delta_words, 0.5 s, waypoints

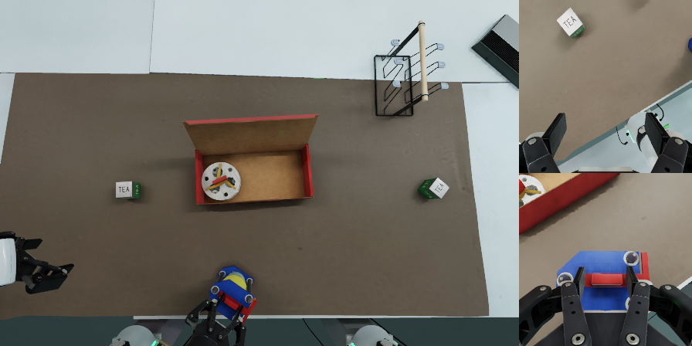R -54 673 -222, 34 81 47, 83 -4 -55, 50. L -416 579 -92, 6 100 -4, 83 -7 -55, 88. Camera 882, 2 99 15, 100 -2 0

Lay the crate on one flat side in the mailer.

R left 3 up 45 near 7 tipnear 1 open 4 L right 72 up 3 near 25 tipaway 0
